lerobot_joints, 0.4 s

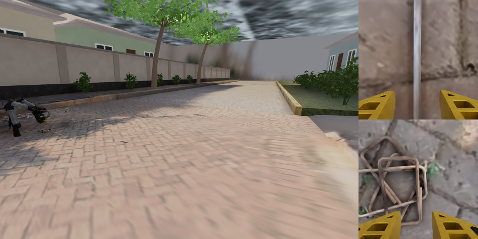R joints -30 79 60 -51 -11 -32, 275 -429 127, 38 1 -93, 7 -100 2, 25. L joints -16 113 74 -31 11 7, 409 162 35, 27 -28 -92, -44 -89 14, 38. Camera -216 -3563 759, 69 69 -22, 71 -71 0
{"right_j1.pos": -29.5, "right_j2.pos": 78.7, "right_j3.pos": 59.7, "right_j4.pos": -51.4, "right_j5.pos": -11.0, "right_j6.pos": -31.8, "right_grip.pos": 27, "left_j1.pos": -15.6, "left_j2.pos": 113.3, "left_j3.pos": 74.4, "left_j4.pos": -31.0, "left_j5.pos": 11.3, "left_j6.pos": 7.1, "left_grip.pos": 41}

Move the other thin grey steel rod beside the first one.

{"right_j1.pos": -31.1, "right_j2.pos": 79.1, "right_j3.pos": 55.6, "right_j4.pos": -48.3, "right_j5.pos": -13.4, "right_j6.pos": -34.6, "right_grip.pos": 26, "left_j1.pos": -15.3, "left_j2.pos": 114.3, "left_j3.pos": 71.6, "left_j4.pos": -25.2, "left_j5.pos": 12.3, "left_j6.pos": 8.8, "left_grip.pos": 42}
